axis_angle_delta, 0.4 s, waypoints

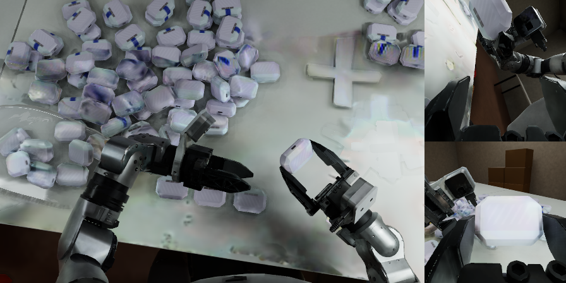R 219 -131 145, 78 62 10, 62 -78 -1, 58. L 196 -45 130, -34 -94 6, -44 22 87, 63. Camera 83 15 732, 28 -2 -96, -8 -100 0

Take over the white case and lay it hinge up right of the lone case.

right position: -1.0 0.1 1.2; rotation: -0.10 -0.89 0.44 10.3; gripper: 1.8
left position: 0.2 -1.6 1.1; rotation: -0.50 0.83 0.24 12.8; gripper: 6.4
